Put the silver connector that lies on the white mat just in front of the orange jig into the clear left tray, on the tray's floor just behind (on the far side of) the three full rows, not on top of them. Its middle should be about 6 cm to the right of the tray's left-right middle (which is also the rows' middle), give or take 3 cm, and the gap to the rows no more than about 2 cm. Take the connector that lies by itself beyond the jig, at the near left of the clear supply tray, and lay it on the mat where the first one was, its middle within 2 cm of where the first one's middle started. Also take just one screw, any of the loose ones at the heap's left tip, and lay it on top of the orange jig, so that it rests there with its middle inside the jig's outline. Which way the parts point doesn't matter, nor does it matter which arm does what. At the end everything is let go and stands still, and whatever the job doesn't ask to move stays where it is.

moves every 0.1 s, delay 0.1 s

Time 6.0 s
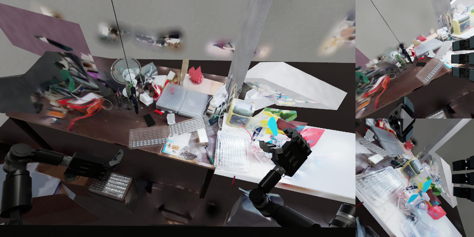C548 R620685373481573566402491482114e613649264 L394697361471530591596506529114e380648270 E500548

B518491500
B518491500
B518491500
B518492500
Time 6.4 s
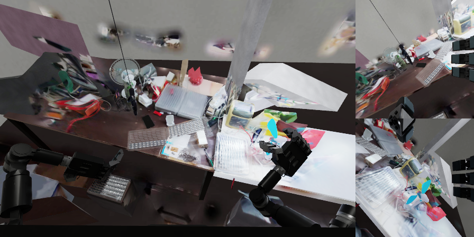C548 R621681374481573566402491482114e615645265 L395693361470530590595506529114e382645270 E500548

B518492500
B518492500
B518492500
B518492500
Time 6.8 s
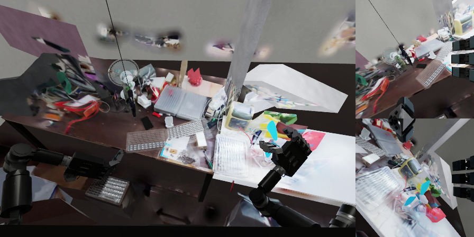C547 R620681375481573566402491482114e614646266 L394694364471530591596506529114e380645273 E500548

B518492500
B518492500
B517492500
B517491500
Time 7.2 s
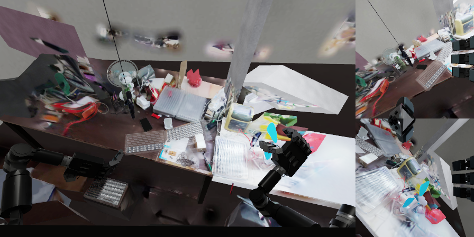C548 R621682372481573566402491483114e615646263 L395694361471530591596506529114e381646270 E500548

B517491500
B518491500
B518492500
B518492500
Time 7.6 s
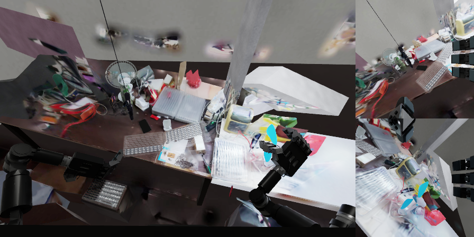C548 R620680371481573566402491482114e614644262 L394692357470530590595506530114e381643266 E500548

B518492500
B518492500
B518492500
B518492500
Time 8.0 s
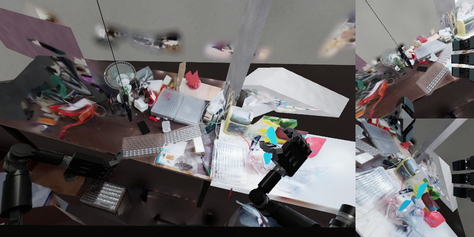C549 R621682377481573566402491482114e615646267 L395694364470530590595506529114e382645272 E500548

B518492500
B518492500
B518492500
B518492500
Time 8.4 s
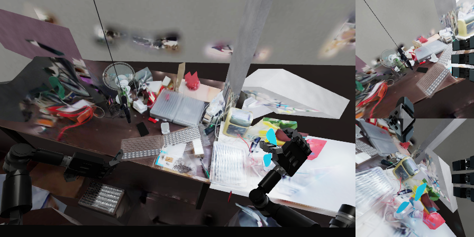C548 R619685373481573566402491482114e613649264 L393697360470530590595506529114e380648269 E500548

B518491500
B518491500
B518491500
B518492500
